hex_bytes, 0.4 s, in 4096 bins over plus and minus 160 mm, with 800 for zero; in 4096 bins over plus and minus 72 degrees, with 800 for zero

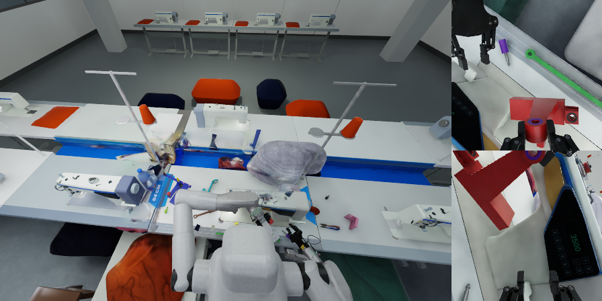R 372 1066 285, -34 31 89, 31 -86 42, 31. L 222 1015 303, 42 91 -4, -80 34 -49, 26. Camera 1210, 0 77 64, 100 1 0

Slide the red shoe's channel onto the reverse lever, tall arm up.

A178627DB79C8B37A68D6800800800800800800CEA
